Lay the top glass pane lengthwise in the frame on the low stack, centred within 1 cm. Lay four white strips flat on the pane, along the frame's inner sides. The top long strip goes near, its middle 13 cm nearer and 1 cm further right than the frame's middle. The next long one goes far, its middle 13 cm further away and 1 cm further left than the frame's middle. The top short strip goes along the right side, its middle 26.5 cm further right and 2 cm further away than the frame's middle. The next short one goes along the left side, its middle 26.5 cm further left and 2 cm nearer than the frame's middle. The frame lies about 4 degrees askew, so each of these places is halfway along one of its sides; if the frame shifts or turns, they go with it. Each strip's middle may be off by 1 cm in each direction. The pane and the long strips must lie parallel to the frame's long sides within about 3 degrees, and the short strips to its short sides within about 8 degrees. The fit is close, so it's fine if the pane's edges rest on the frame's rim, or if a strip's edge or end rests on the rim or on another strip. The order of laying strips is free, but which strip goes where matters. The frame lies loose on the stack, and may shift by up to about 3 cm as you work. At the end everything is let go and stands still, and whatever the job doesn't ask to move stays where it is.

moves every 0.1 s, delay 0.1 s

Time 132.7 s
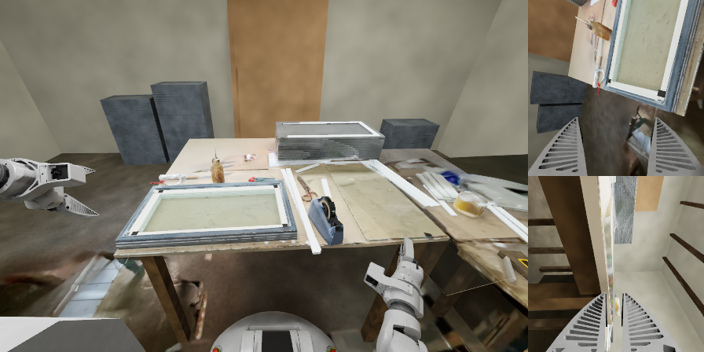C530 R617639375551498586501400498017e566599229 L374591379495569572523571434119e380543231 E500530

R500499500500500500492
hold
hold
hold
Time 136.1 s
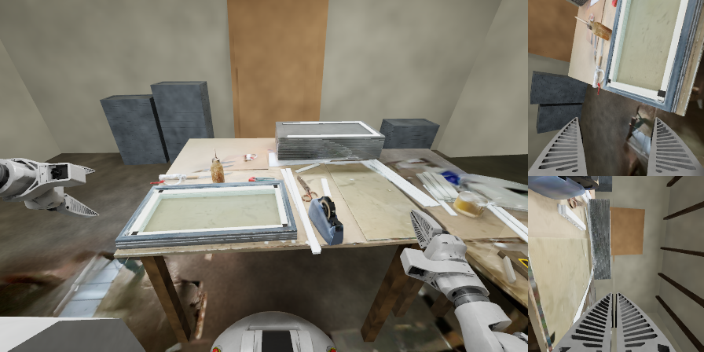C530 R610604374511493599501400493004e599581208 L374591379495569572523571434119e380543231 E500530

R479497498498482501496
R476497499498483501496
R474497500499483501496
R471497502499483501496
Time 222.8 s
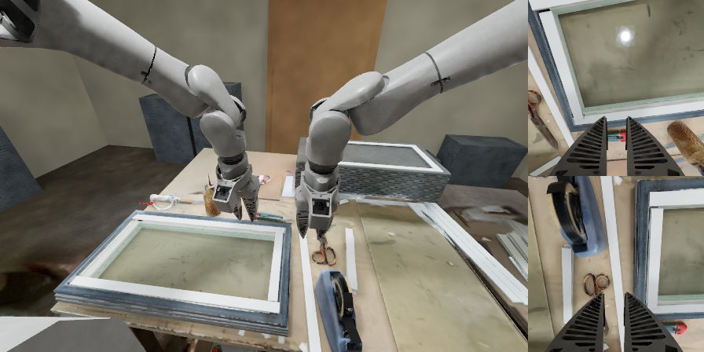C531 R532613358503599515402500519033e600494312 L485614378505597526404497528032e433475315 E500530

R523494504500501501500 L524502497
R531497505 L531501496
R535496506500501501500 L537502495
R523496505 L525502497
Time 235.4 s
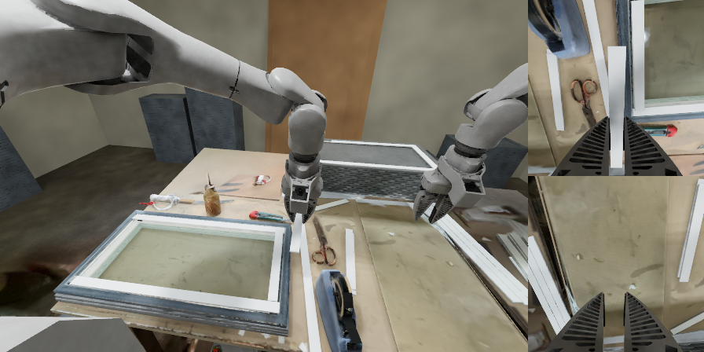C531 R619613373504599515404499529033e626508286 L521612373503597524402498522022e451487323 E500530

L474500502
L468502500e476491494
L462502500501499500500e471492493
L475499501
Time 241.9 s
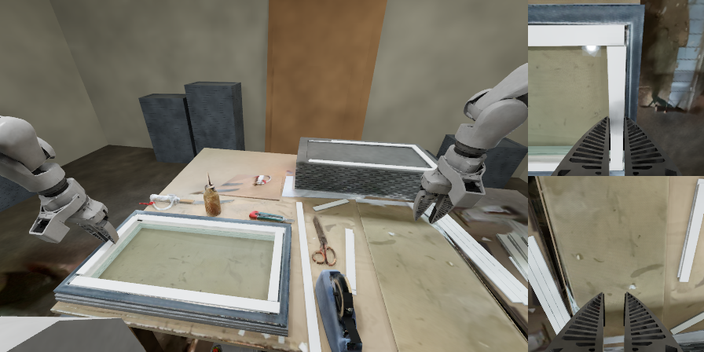C531 R619613372504599515404499529033e626508286 L374632374501597526401497514022e386497289 E500530

L500500500500500500514
L500500500500500500511
L500500500500500500506
hold
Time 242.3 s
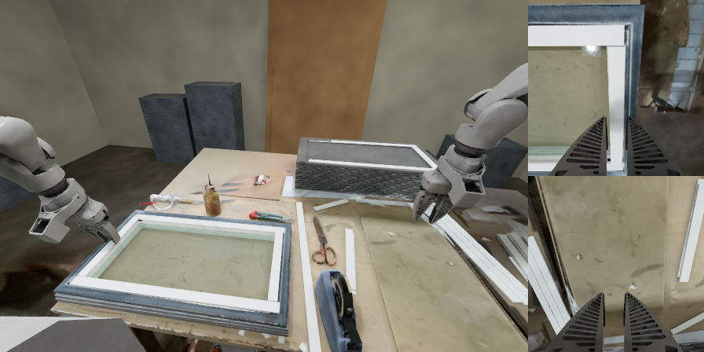C531 R619613372504599515404499529033e626508286 L374632374501597526401497514032e386497289 E500530

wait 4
L499487500
L499475500
L497463500
L495458499
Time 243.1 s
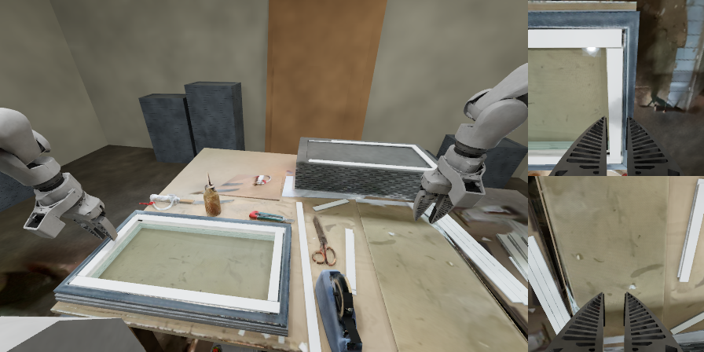C531 R619613372504599515404499529033e626508286 L373626374501597525401497514032e386494287 E500530

L492451499
L490446498
L493464500
L498484502e503491499
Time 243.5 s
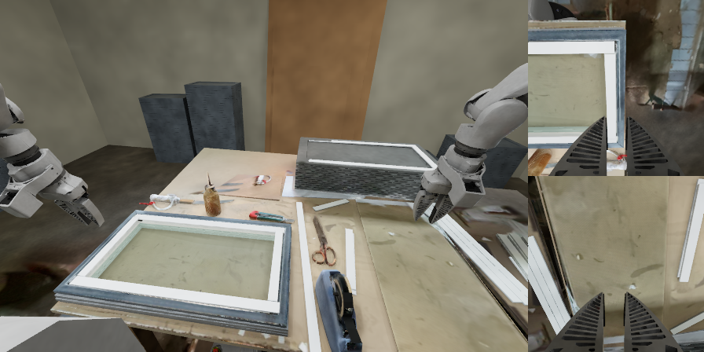C531 R619613373504599515404499529033e626508286 L370609373501597525401497515032e385489282 E500530

L500497500e503495502
L501495504
L501497503
L501498502
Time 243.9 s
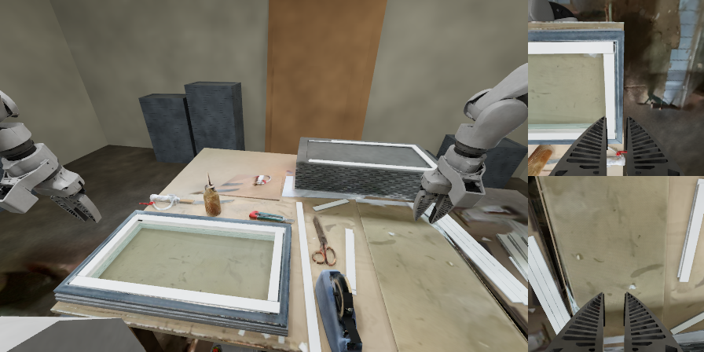C531 R619613373504599515404499529033e626508286 L370607373501597525401497514032e386487282 E500530

hold
hold
hold
hold
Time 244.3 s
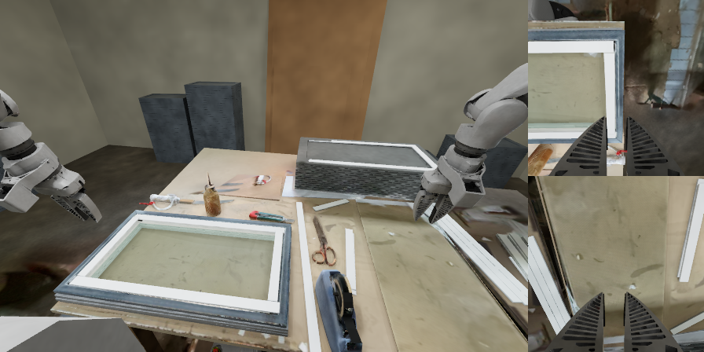C531 R619613373504599515404499529033e626508286 L370607373501597525401497514032e386487282 E500530

hold
hold
hold
hold
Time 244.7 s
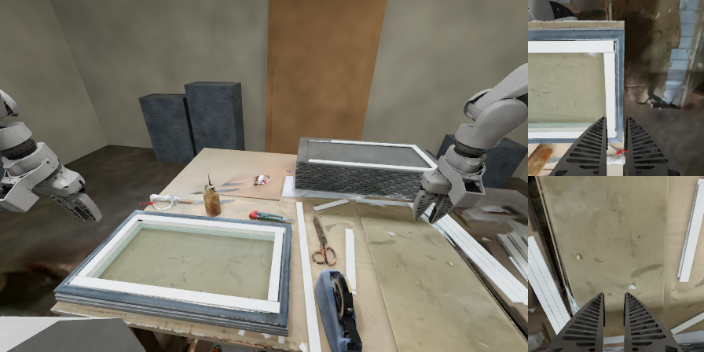C531 R619613373504599515404499529033e626508286 L370607373501597526401497514032e386487282 E500530

hold
hold
hold
hold
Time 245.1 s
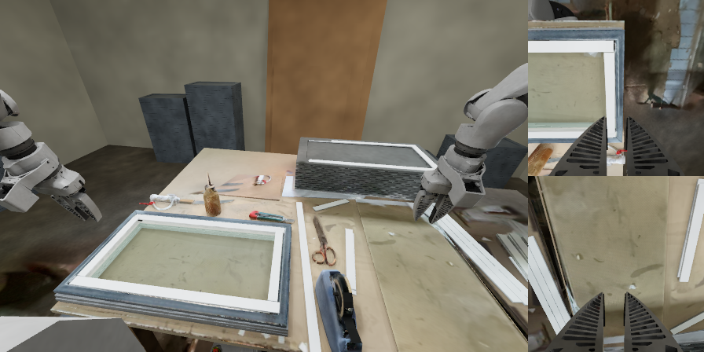C531 R619613373504599515404499529033e626508286 L370607373501597526401497514032e386487282 E500530

hold
hold
hold
hold
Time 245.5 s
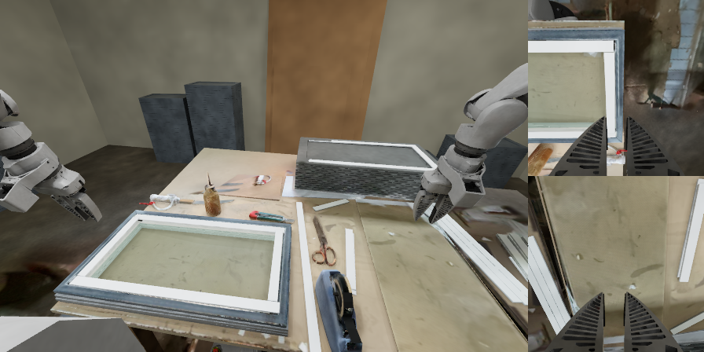C531 R619613373504599515404499529033e626508286 L370607373501597526401497514032e386487282 E500530

done
